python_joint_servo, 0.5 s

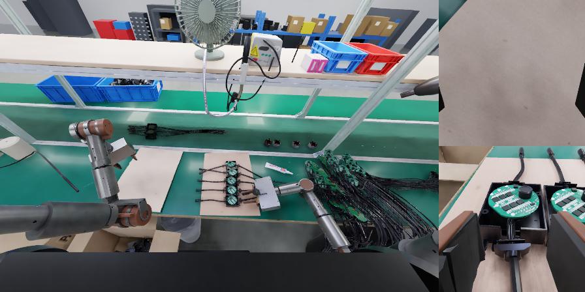R joints -99 77 96 -94 85 86 -93, 428 -152 43, -7 93 -36, 100 8 0, 34. L joints -113 -107 75 -120 23 121 -24, 571 447 125, 26 0 -97, 59 -79 16, 72. Torso joints 547. Base. Head 0 49. Camera 150 0 720, 67 -3 -74, 0 -100 4
right.servo_j([-1.732, 1.336, 1.677, -1.643, 1.484, 1.500, -1.624])
right.gripper.move(0.034)
left.servo_j([-1.977, -1.859, 1.312, -2.096, 0.401, 2.119, -0.422])
left.gripper.move(0.072)
torso.move(0.547)
base.move(0.000, 0.000, 0.000)
head.move(0.000, 0.850)

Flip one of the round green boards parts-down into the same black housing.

right.servo_j([-1.750, 1.378, 1.676, -1.565, 1.513, 1.473, -1.711])
right.gripper.move(0.033)
base.move(0.000, 0.000, -0.001)
